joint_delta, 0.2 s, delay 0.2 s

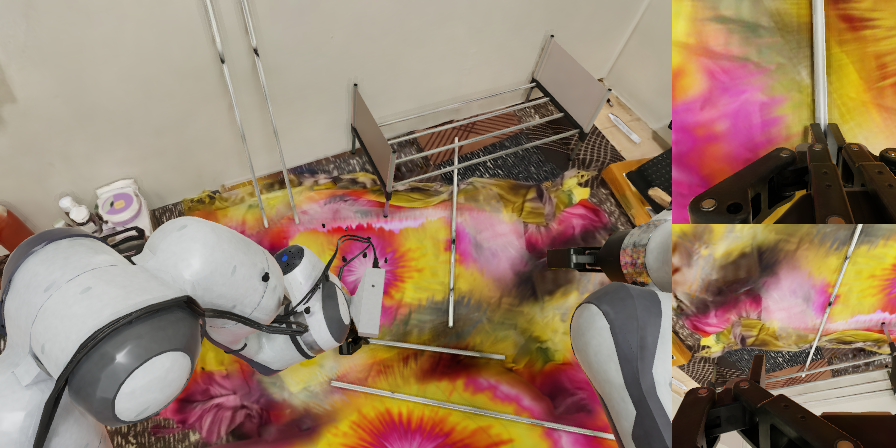R joints -4 -63 -8 -161 -3 127 -8, 349 -365 378, 48 -1 -88, 1 100 0, 88. L joints -15 20 -28 -141 -57 167 -69, 353 -48 16, -5 -41 -91, -99 13 0, 7. Camera -2 -3 1009, 55 2 -84, 1 -100 -1

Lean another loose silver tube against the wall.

L491413534478580429424493
